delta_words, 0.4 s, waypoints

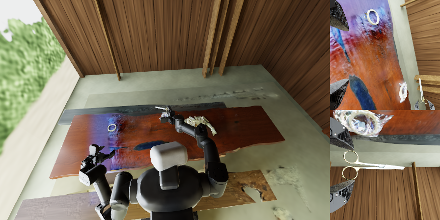R 11 1109 907, -28 42 86, -5 -90 43, 63. L -468 1054 466, 23 58 78, 95 3 -30, 92. Camera 1306, -1 78 63, 100 2 0

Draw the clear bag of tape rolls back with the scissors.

R right 1 down 2 near 1 tipaway 13 ccw 20 tipright 41 close 40
